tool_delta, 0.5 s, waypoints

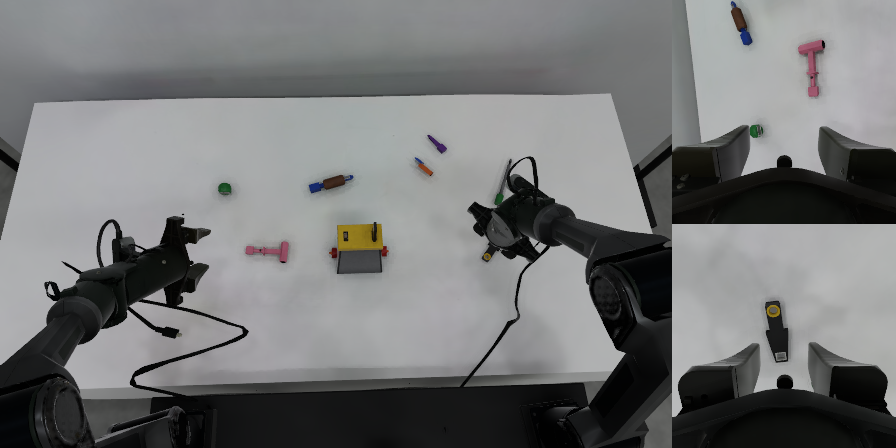R 294 883 328, 13 98 18, -72 -3 70, 39. L -250 784 274, 31 78 55, -11 60 -79, 58. Camera 954, -2 93 38, 100 2 0

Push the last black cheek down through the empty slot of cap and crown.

R493490515501497490501 L500500500500500500501
